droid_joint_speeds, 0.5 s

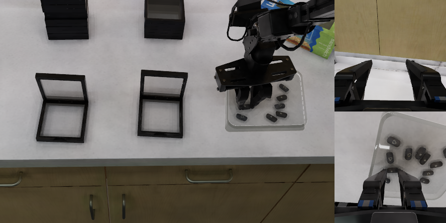R joints -1 47 7 -5 36 0, 430 -323 16, 0 -6 -100, 1 -100 6, 21. L joints 5 -57 66 1 -16 0, 292 313 488, 99 7 10, 7 -100 -2, 65. Camera 1 0 701, 53 -19 -83, -21 -97 9

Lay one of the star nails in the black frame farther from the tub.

[0.38, -0.18, 0.09, -0.20, 0.16, 0.53, 0.75, 0.00, 0.00, 0.00, 0.00, 0.00, 0.00, 0.00]
